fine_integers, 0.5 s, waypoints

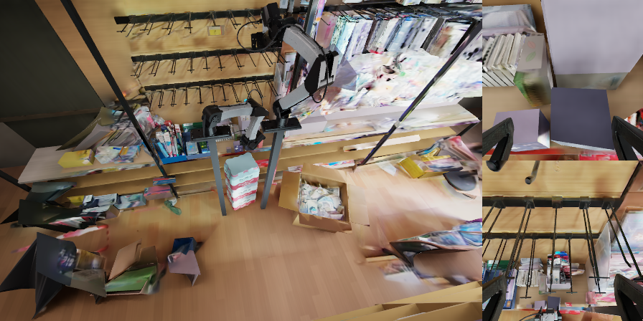R 274 -132 806, 83 -1 -55, 0 -100 2, 98. L 261 -66 154, 86 2 -51, 1 -100 -3, 89. Camera -742 163 1234, 59 -11 -80, -18 -98 0
27389,-13192,80629,27568,167,14790,9820,26075,-6578,15418,-27028,89,-15401,8920

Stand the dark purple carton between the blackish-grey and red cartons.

27391,-13193,80636,27567,136,14815,9820,22600,-6188,22785,-29311,125,-11268,9820
